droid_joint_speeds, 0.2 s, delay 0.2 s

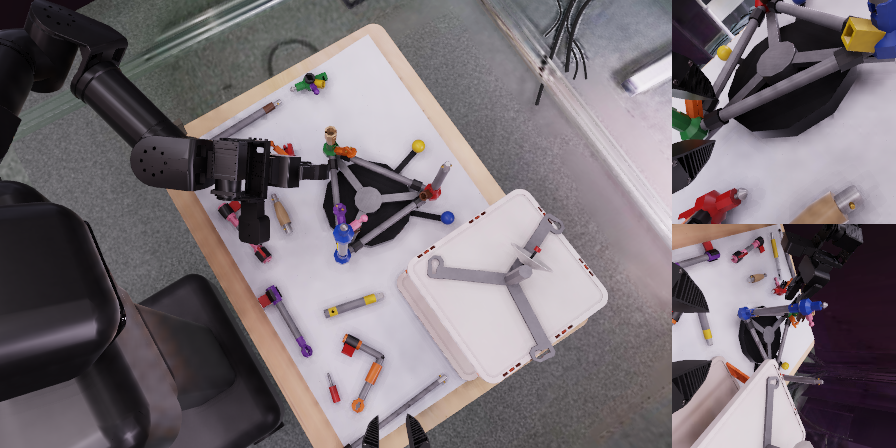R joints -51 -118 88 -128 -61 -21 37, 297 -303 272, 44 77 -46, 87 -49 0, 39. L joints -43 54 -83 -128 -70 38 -67, 431 139 92, 62 -4 -78, -55 68 -48, 34. Camera 270 -193 1102, 13 21 -97, 85 -53 0

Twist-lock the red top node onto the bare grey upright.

[0.00, 0.00, 0.00, 0.00, 0.00, 0.00, 0.00, 0.58, 0.28, -0.12, 0.01, -0.01, -0.28, 0.67, -0.25, 0.64]
